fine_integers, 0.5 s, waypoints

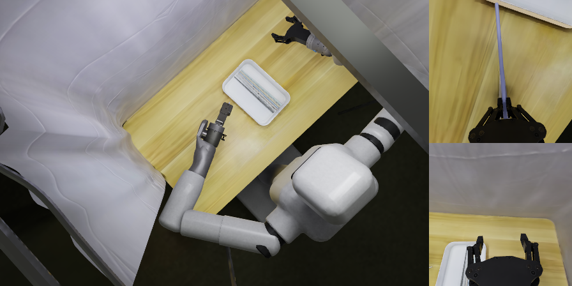R 471 -325 332, 81 8 -58, 12 -99 2, 72. L 357 100 90, 3 -11 -99, -91 -41 2, 7. Camera 295 177 1457, 3 -3 -100, -68 -73 0
47127,-32501,33246,-27617,-1769,-14208,7240,35732,10011,8968,25724,-16600,1237,652

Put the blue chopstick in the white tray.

47127,-32501,33245,-27605,-1761,-14210,7240,35311,-1517,8918,28764,-8598,1298,0
